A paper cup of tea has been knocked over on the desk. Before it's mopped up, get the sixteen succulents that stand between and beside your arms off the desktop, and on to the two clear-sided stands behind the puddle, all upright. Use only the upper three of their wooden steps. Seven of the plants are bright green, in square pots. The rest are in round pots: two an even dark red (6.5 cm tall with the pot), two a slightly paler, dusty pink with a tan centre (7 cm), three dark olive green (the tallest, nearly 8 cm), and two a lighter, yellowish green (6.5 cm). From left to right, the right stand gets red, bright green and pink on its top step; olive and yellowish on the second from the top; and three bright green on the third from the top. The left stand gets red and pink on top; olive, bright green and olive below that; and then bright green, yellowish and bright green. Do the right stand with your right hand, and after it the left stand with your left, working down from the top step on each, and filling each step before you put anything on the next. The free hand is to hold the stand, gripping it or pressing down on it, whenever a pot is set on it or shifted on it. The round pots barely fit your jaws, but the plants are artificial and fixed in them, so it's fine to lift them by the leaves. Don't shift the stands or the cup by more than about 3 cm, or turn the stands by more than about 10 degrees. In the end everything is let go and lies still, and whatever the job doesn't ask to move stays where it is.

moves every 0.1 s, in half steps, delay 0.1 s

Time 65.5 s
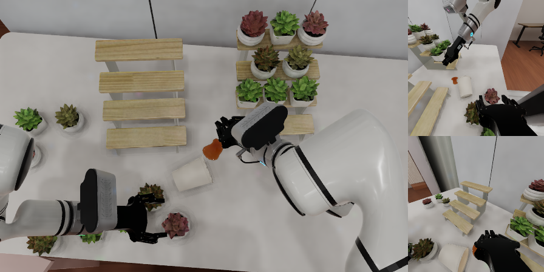C571 R504686318449565557575500566009e526583264 L475690263570571508511500401063e441584267

R376560485499488498500e479534481 L496500493
R406550492499492498500 L505496506
R430542490 L504496505
R464532488 L504496505
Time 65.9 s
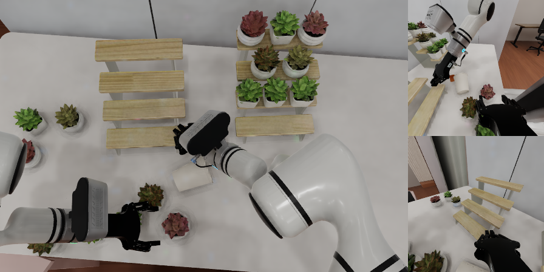C571 R480697317446565553570500572009e522590260 L473691260570571507510500401063e438587267

R491524486e522514508 L504496505
R507520489e534508516 L503498503
R516514497
R515512496
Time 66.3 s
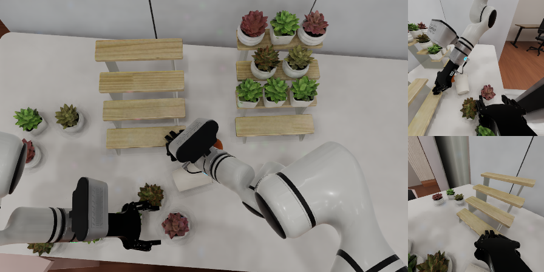C571 R478700314445565553569500572009e524593260 L474691260571570507510500401063e438587267

R512516490
R510516490e519506508
R510516490e516502507
R512516490496500495500
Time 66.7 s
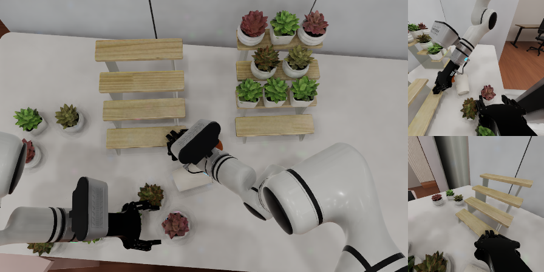C571 R478700315444563554569500572007e526594261 L474691260571570507510500401063e438587267

R512516490496500495500
R512516490496500495500
R512516490496500495500
R512516490496500495500
R512516490496500495500
R512516490496500495500 L520516502
R512516490496500495500 L541534506
R512516490496500495500 L544540500
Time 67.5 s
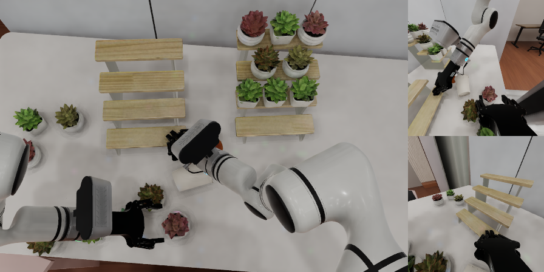C571 R478700315444563554569500572007e527594261 L478694262571570508511501401063e440588266

R512516490495500497500 L539538497
R512516490495502497500 L529528497
R512516490496502495500 L520520496
R511516488496500495500 L510510497498498501460
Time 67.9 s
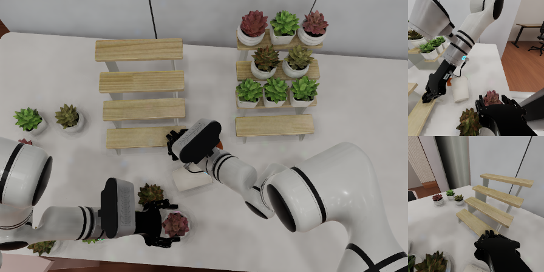C571 R478700315444563553569500572007e527594261 L484699262571570508510501401063e443592265

R510516487496500495500 L503504495498498501460
R510516487496500495500 L499502496498500501460
R510516487496500495500 L499502496498502501460
R510516487496500495500 L499502496500502500460
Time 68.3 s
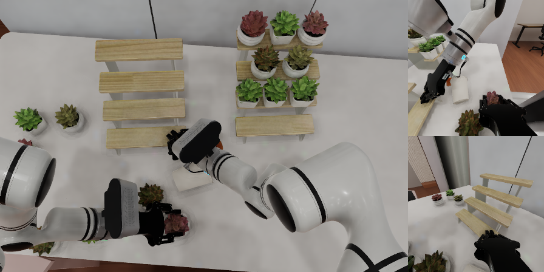C571 R479700315444563554569500572007e527594261 L485700262571570508511500401041e444592265

R510516487496500495500 L499502496500500500460
R510516487496500495500
R510516487496500495500
R510516487495500497500
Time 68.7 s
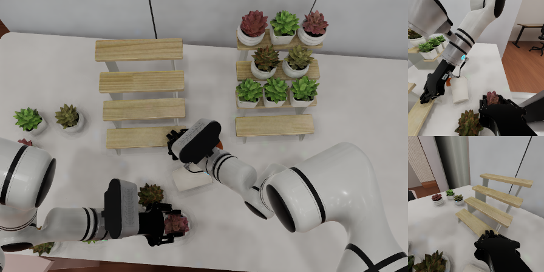C571 R479700315444563554569500572007e527594261 L485700262571570508511500401041e444592265

R510516487495500497500
R510516487496500495500 L498474501
R510516487496500495500 L498448504
R510516487 L499408537503492500490
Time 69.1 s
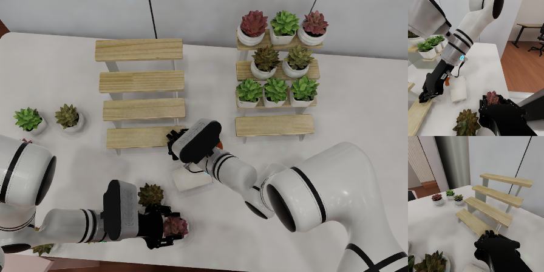C571 R479700315444563553569500572007e527594261 L484697261570571507511499401041e445589266

R510516487 L496386558503482500490
R510516487 L487386588506470498490
R510516487 L475396605506462498490e507406499
R510516487 L464414620504454499490e508420494
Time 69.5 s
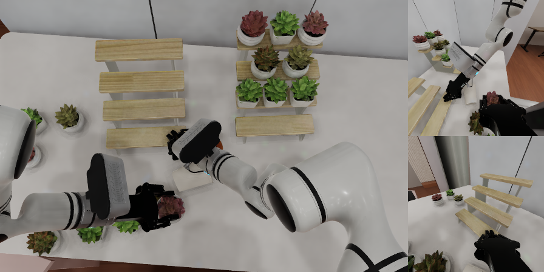C571 R479700315444563553569500572007e527594261 L481677272568571518527498404041e447571268

R510516487 L467426625506450498490
R510516487 L463438628504446499490
R510516487 L464442633504444499490
R510516487 L475442634506446501490
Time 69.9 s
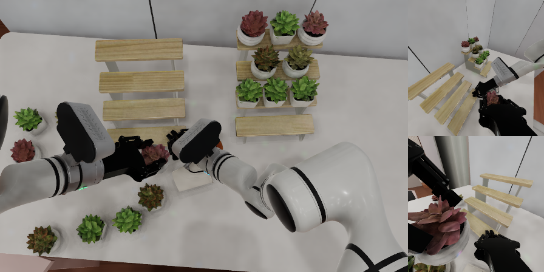C571 R479700315444563553569500572007e527594261 L472663300554571545565499424041e450556265

R510516487 L484440632504448502490e556446467
R510516487 L496442635506452501490e560456466
R510516487 L505448636506458501490
R510516487 L508462633503464500490
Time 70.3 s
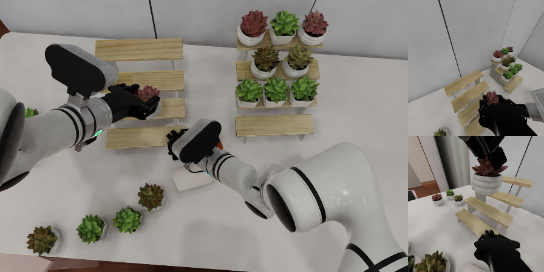C571 R479700315444563553569500572007e527594261 L469655323535572561587499451041e457548261

R510516487 L507470636504470502490
R510516487 L507486613504484502490
R510516487 L502500594503494503490
R510516487 L491512564
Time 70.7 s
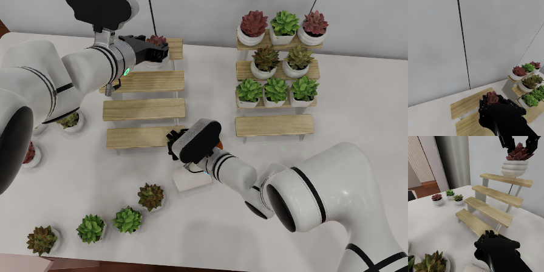C571 R479700315444563553569500572007e527594261 L472651348524571566594499467041e457549261

R510516487 L484508549e470532520
R510516487 L489514527e486528511
R510516487 L501514514
R510516487 L504508505
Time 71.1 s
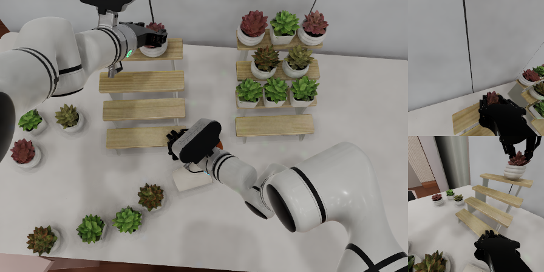C571 R479700315444563553569500572007e527594261 L471654356522571567595501468041e451554265

R510516487
R510516487
R510516487
R510516487
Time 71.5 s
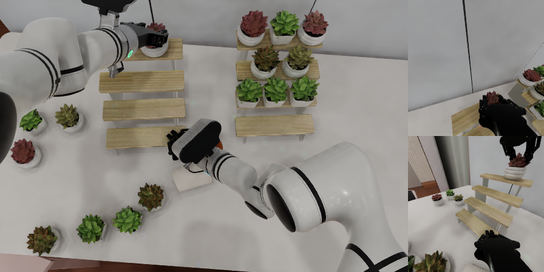C571 R479700315444563553569500572007e527594261 L471654357522571567595501468041e451555265

R510516487
R510516487
R510516487
R510516487 L500500500502500499523
R510516487 L500498500502500499523
R510516487 L500490490499500498520
R510516487 L496480483500500500505
R510516487 L478472469
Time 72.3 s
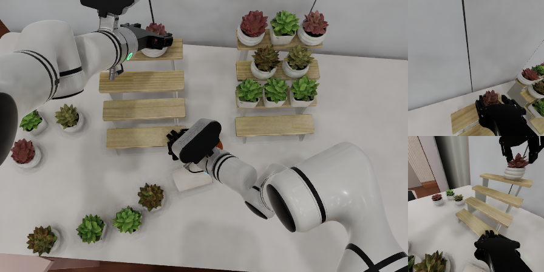C571 R479700315444563553569500572007e527594261 L470654355522571567595501468063e452554264

R510516487 L471472454
R510516487 L445492442
R510516487 L422514432
R510516487 L402536430500494497500
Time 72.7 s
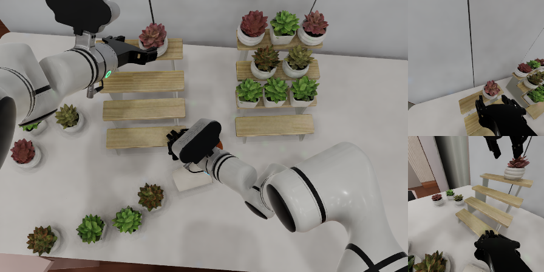C571 R479700315444563553569500572007e527594261 L461653343523571567594501466063e454549262

R510516487 L396542435502492496500
R510516487 L387546437502492499500
R510516487 L383550435503490500500
R510516487 L384550437503492500500e438568519
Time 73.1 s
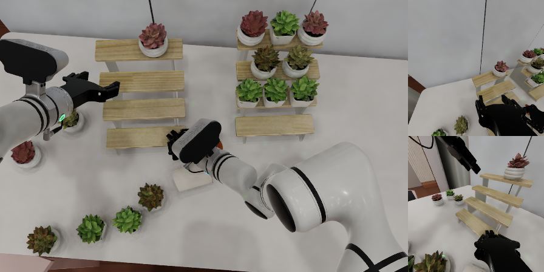C571 R479700315444563553569500572007e527594261 L442662329523571567595499469063e445556266

R510516487 L380552435501492502500e430574513
R510516487 L389556433501494502500
R510516487 L384554434501494502500
R510516487 L379552436503492503500
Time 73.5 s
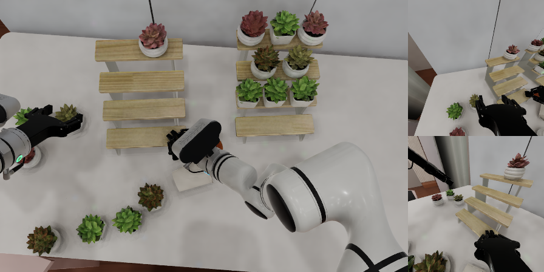C571 R479700315444563553569500572007e527594261 L418675313521571567596498472063e428573267

R510516487 L380552435504494505500
R510516487 L380552432501496504500
R510516487 L380552432501496504500e426580450
R510516487 L402540446502496506500e445568452
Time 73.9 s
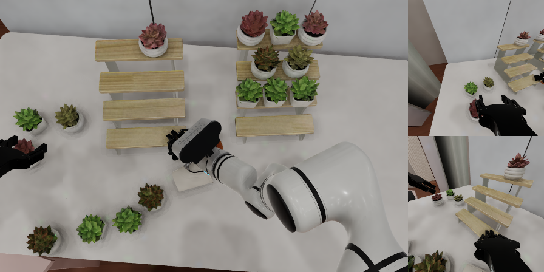C571 R479700315444563553569500572007e527594261 L399685301519571568597498475063e413585261

R510516487 L431534456
R510516487 L461514480
R510516487 L479502494
R510516487 L491494505
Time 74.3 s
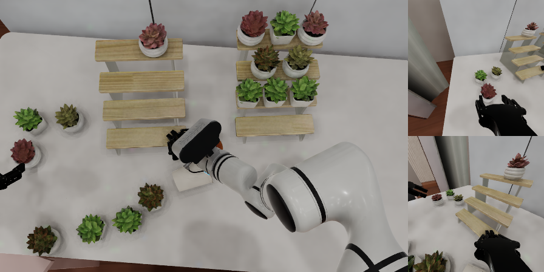C571 R479700315444563553569500572007e527594261 L388692293518571568597498476063e405594254

R510516487 L492492506
R510516487 L491492508
R510516487 L489494506
R510516487 L494496505
R510516487 L497496503
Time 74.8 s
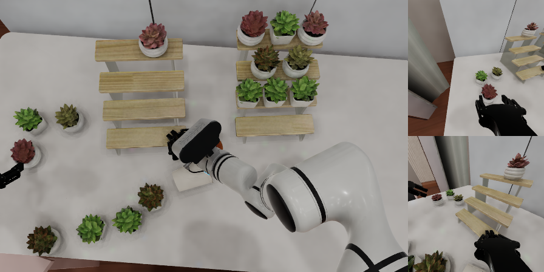C571 R479700315444563553569500572007e527594261 L387691294517571569597500476063e405594254

R510516487
R510516487
R510516487
R510516487
R510516487 L505516519
R510516487 L513534538
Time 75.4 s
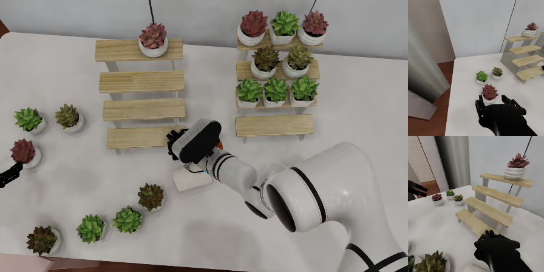C571 R479700315444563553569500572007e527594261 L387691295517571569597501476063e405595254

R510516487 L518540542
R510516487 L515538534
R510516487 L510528525
R510516487 L508520516
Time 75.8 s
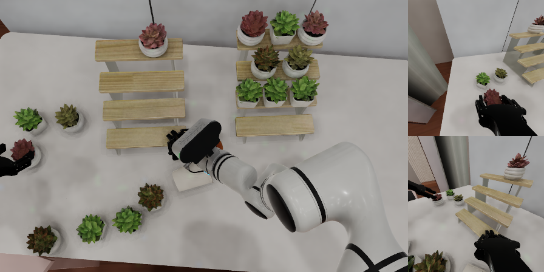C571 R479700315444563553569500572007e527594261 L389698303517570569597501476063e407598254

R510516487 L504510507500498497460
R510516487 L501504502500498497460
R510516487 L500502497500500500460
R510516487 L502502499500500500460
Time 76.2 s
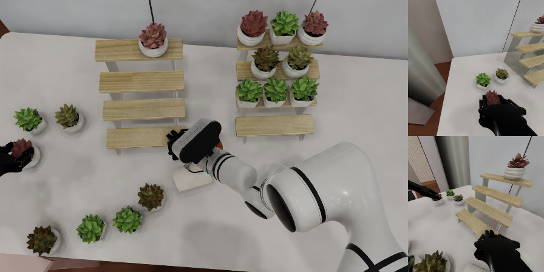C571 R479700315444563553569500572007e527594261 L390699305517570569597500476043e408600253

R510516487 L502502499500500500460
R510516487 L502502499500500500460
R510516487
R510516487
R510516487
R510516487
R510516487 L504476502
R510516487 L508448504
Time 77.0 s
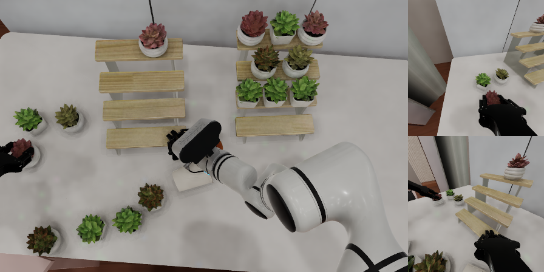C571 R479700315444563553569500572007e527594261 L391699304517571569597500476043e409597255

R510516487 L527410530
R510516487 L548390546
R510516487 L570386564504500499490
R510516487 L580392569
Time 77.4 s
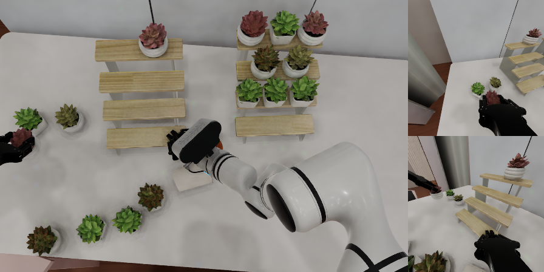C571 R479700315444563553569500572007e527594261 L399681309516571568597499477043e419582263

R510516487 L587400571503498500490e605408531
R510516487 L585404573e611414516
R510516487 L596412577503500500490
R510516487 L597416578
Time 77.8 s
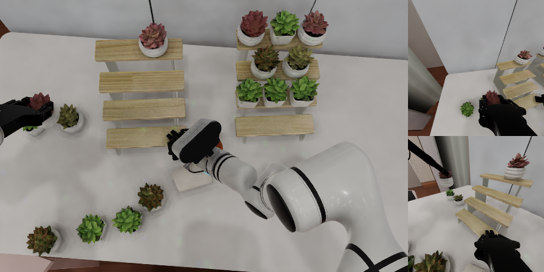C571 R479700315444563553569500572007e527594261 L414665321515571569598499480043e436566268

R510516487 L600426581504500502490
R510516487 L599434584
R510516487 L600452591
R510516487 L601466596503502503490
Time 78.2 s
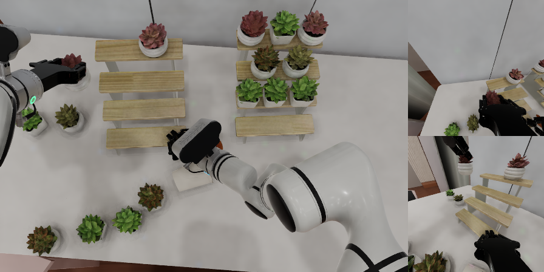C571 R479700315444563553569500572007e527594261 L433652337514571569598499482043e453554264

R510516487 L584488578e544512490
R510516487 L566500568e527526499
R510516487 L541516544
R510516487 L527520530
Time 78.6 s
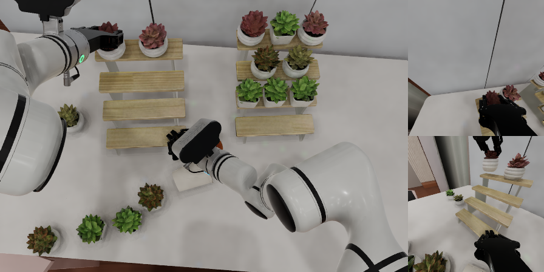C571 R479700315444563553569500572007e527594261 L450650353513570570598500481043e460556262

R510516487 L507520515
R510516487 L505518509
R510516487 L501508504
R510516487
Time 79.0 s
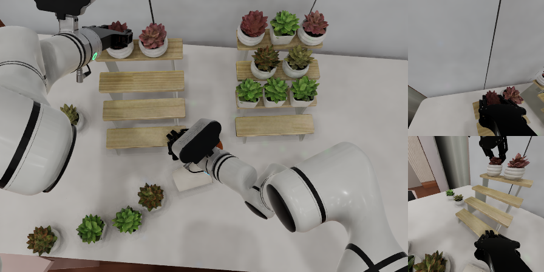C571 R479700315444563553569500572007e527594261 L452654356513570570598500481043e461560263

R510516487
R510516487
R510516487
R510516487
R510516487
R510516487
R510516487 L500500500500500500522
R510516487 L500498500500500500522
R510516487 L498490491500500500519
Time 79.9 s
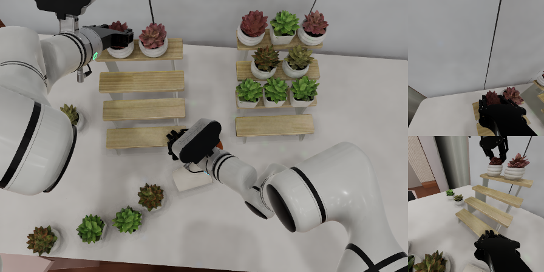C571 R479700315444563553569500572007e527594261 L452654356513570570598500481052e461560263

R510516487 L497482484
R510516487 L493474467
R510516487 L492472452502502499500
R510516487 L500496428503510497500
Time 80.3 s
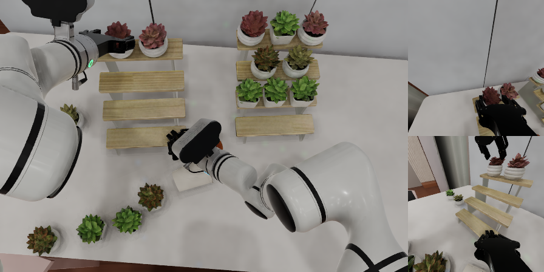C571 R479700315444563553569500572007e527594261 L451652349514571569598501480063e463557262

R510516487 L505518408503518497500
R510516487 L510548392502528496500
R510516487 L510558392503536497500
R510516487 L506568387502538496500
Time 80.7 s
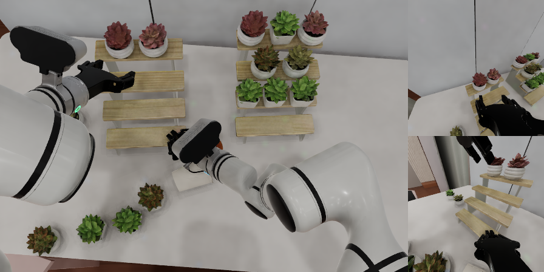C571 R479700315444563553569500572007e527594261 L453657330527568568592501461063e463561262

R510516487 L507568388502542496500e449600523
R510516487 L507572386499546496500e445608514
R510516487 L516576381498548494500
R510516487 L514574381498544494500
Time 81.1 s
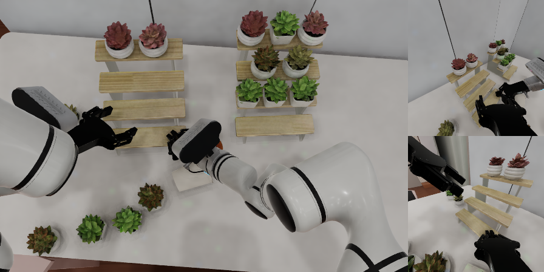C571 R479700315444563553569500572007e527594261 L457671305552566554571502429063e452582266

R510516487 L512572382499542496500
R510516487 L512570385499536496500
R510516487 L513570386498530494500
R510516487 L509558407497520497500
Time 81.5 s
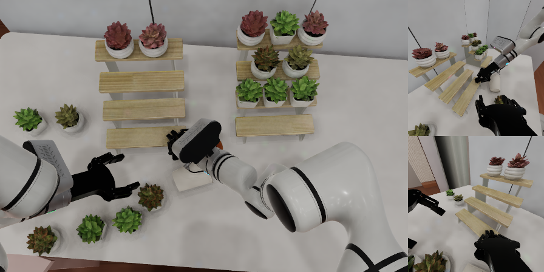C571 R479700315444563553569500572007e527594261 L459685282567564538548502412063e443598263

R510516487 L509544428496510498500
R510516487 L505522465
R510516487 L501506489
R510516487
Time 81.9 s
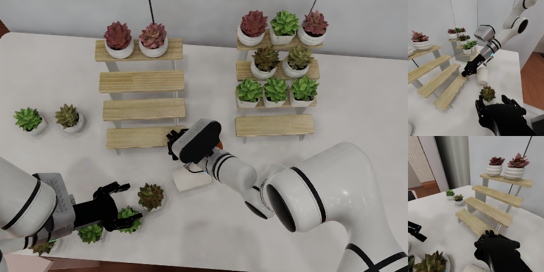C571 R479700315444563553569500572007e527594261 L460691273569564534544499410063e441605259

R510516487
R510516487
R510516487
R510516487
R510516487
R510516487 L516518510
R510516487 L535534521
R510516487 L542536520
R510516487 L538534518
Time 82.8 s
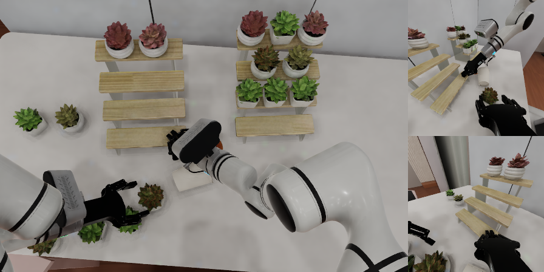C571 R479700315444563553569500572007e527594261 L464695275569564534544500410063e442606259

R510516487 L529526513e498496504
R510516487 L520518509e489490506
R510516487 L502508509503500503460
R510516487 L499500506501500502460
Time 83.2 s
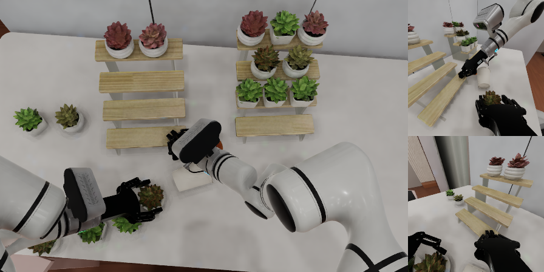C571 R479700315444563553569500572007e527594261 L470700277569564534544500410057e443606259

R510516487 L500498503500500500460
R510516487 L498498501500500500460e491494505
R510516487 L498498501500500500460e490494503
R510516487 L497498503500500500460
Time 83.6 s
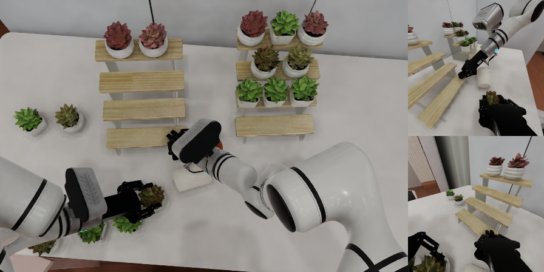C571 R479700315444563553569500572007e527594261 L470700278569564534544500410042e443605259

R510516487
R510516487
R510516487
R510516487
R510516487
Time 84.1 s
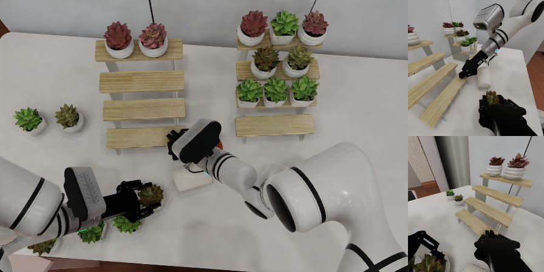C571 R479700315444563553569500572007e527594261 L470700278569564534544500410042e443604260

R510516487
R510516487 L498476504
R510516487 L498450507
R510516487 L492416532502490499490
R510516487 L485396551501482502490
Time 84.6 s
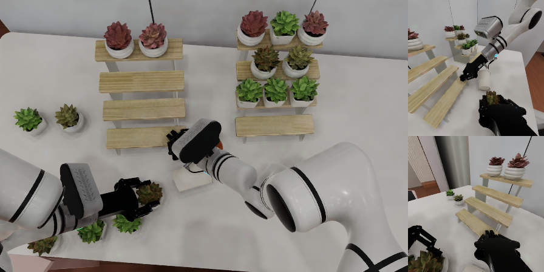C571 R479700315444563553569500572007e527594261 L469691279568564535546499411042e445597262

R510516487 L485394579503470500490
R510516487 L489400597503460500490
R510516487 L497416611503454500490
R510516487 L509426619504452502490
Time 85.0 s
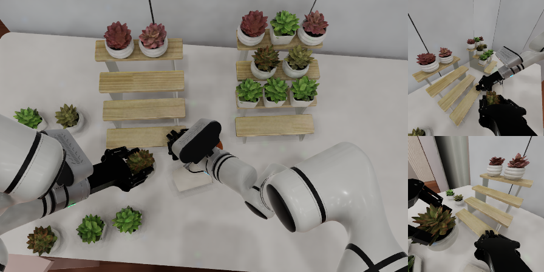C571 R479700315444563553569500572007e527594261 L467672297556564552569498428042e453579266

R510516487 L520442623503454503490
R510516487 L530452625504456502490
R510516487 L538464626505464503490e578450460
R510516487 L541476624503470503490e565472463
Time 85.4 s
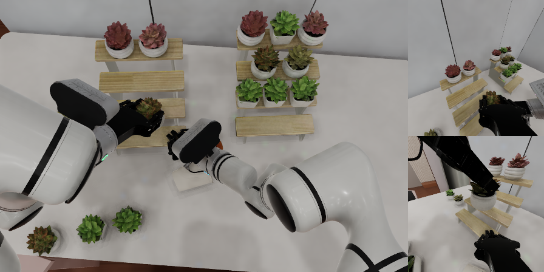C571 R479700315444563553569500572007e527594261 L471663320538564567588499452042e465565262

R510516487 L541494598503486503490
R510516487 L533504579503496503490
R510516487 L516518551
R510516487 L510524531
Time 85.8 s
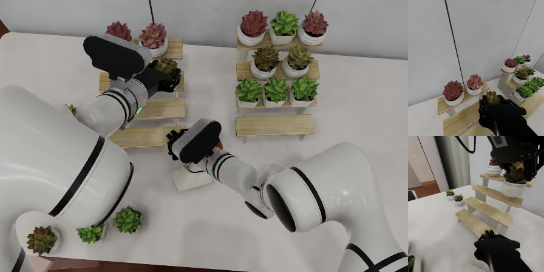C571 R479700315444563553569500572007e527594261 L478662340530563571592500461042e471563259

R510516487 L503526513
R510516487 L501524504
R510516487 L500514500
R510516487 L499506498
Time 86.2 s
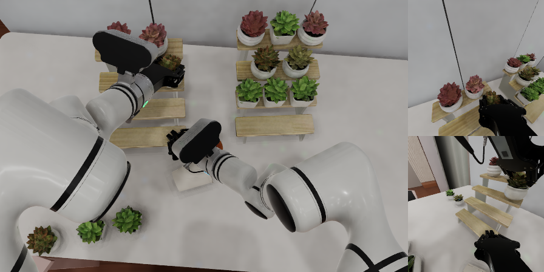C571 R479700315444563553569500572007e527594261 L480666343530564571592501461043e470567260

R510516487
R510516487
R510516487
R510516487
R510516487
R510516487
R510516487 L500500500500500500514
R510516487 L500500500500500500513
R510516487 L495490491500500500511
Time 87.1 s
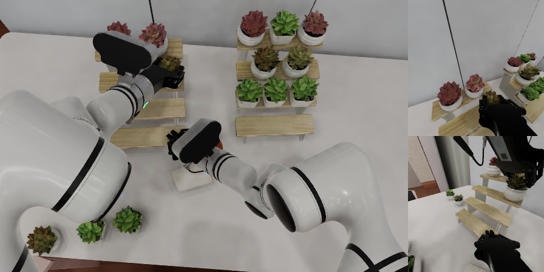C571 R479700315444563553569500572007e527594261 L479666343529564571592501461048e470567260

R510516487 L493482482
R510516487 L482476465500502500500
R510516487 L474472449500506500500
R510516487 L454494424498522501500
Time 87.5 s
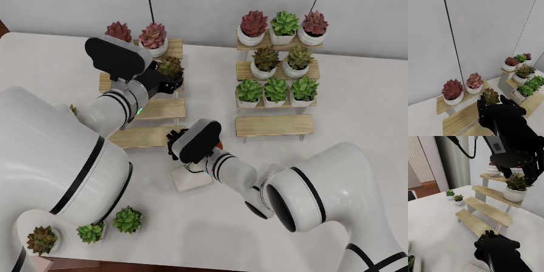C571 R479700315444563553569500572007e527594261 L477663337530564570592501460054e469565260

R510516487 L441514406497536500500
R510516487 L428538396491544502510
R510516487 L432542398491552502510
R510516487 L439542406491556502506
